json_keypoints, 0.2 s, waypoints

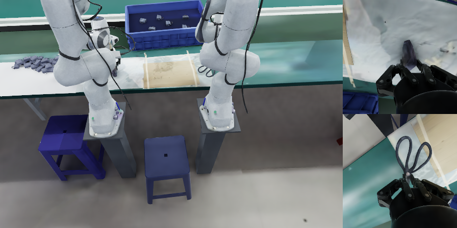R 322 -340 52, 1 -1 -100, 53 85 0, 21. L 357 309 15, 0 0 -100, -20 98 0, 50. Camera -710 -24 934, 59 -2 -80, -6 -100 -1
{"right": {"points": [320.5, -339.0, 172.2, 310.8, -357.2, 52.1, 332.7, -322.1, 52.2]}, "left": {"points": [357.9, 308.8, 134.9, 350.5, 343.0, 14.9, 364.4, 274.5, 14.9]}}

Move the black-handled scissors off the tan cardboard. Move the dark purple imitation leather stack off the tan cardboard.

{"right": {"points": [336.2, -381.9, 171.9, 332.5, -391.2, 51.9, 339.9, -372.6, 51.9]}, "left": {"points": [359.0, 305.8, 133.6, 355.9, 321.1, 13.7, 361.8, 291.8, 13.6]}}
